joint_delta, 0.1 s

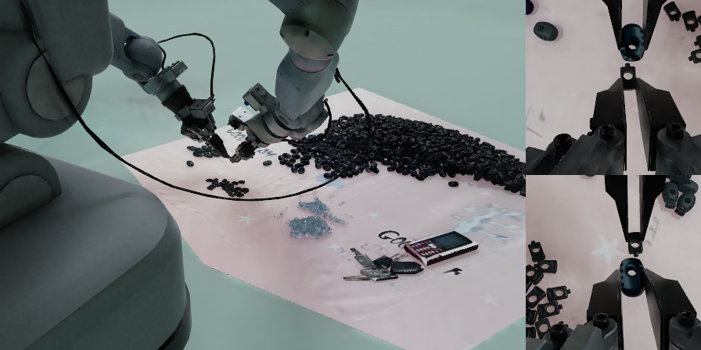R joints -20 66 -57 48 17 15 -26, 504 -7 46, 22 69 -69, 96 -4 28, 14. L joints 20 -64 51 -50 -10 -11 32, 508 28 49, 18 -62 -76, -96 5 -27, 8. Camera -604 -742 711, 76 45 -47, 51 -86 -1

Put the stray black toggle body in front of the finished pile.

R500500500500500500500486 L500496502500502503500492
